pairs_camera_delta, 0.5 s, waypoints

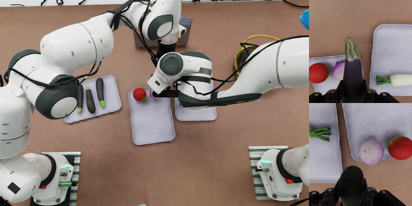R 55 -108 948, 0 2 100, -100 2 0, 40. L 53 -155 959, 1 59 81, 100 -2 1, 37. Camera 1025, 0 -32 -95

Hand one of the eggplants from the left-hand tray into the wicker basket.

R: position x=-2 y=+1 z=-1 rotation rx=+0.0 ry=-0.1 rz=-0.1 grip=-39 | L: position x=-6 y=+6 z=-4 rotation rx=-0.1 ry=+0.3 rz=+0.0 grip=+31
